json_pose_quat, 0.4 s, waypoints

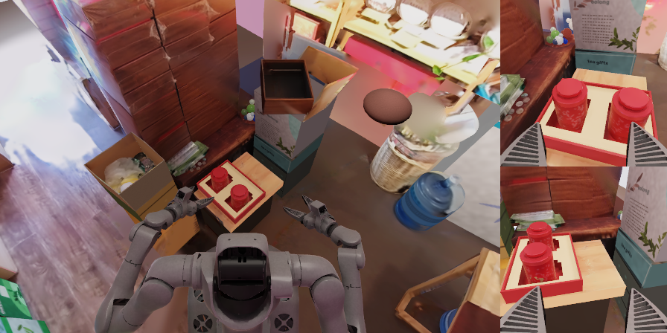R 382 -236 253, 73 47 -50, 53 -85 0, 100. L 439 197 240, 71 -39 -58, -50 -87 -2, 100. Camera -191 -8 1383, 57 -2 -82, -1 -100 1
{"right": {"position": [0.382, -0.236, 0.253], "rotation": [0.141, -0.832, -0.240, -0.481], "gripper": 0.100}, "left": {"position": [0.439, 0.197, 0.240], "rotation": [0.108, 0.857, -0.235, 0.446], "gripper": 0.100}}

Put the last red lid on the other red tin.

{"right": {"position": [0.383, -0.235, 0.254], "rotation": [0.137, -0.830, -0.242, -0.483], "gripper": 0.101}, "left": {"position": [0.390, 0.244, 0.260], "rotation": [0.061, 0.860, -0.110, 0.495], "gripper": 0.101}}
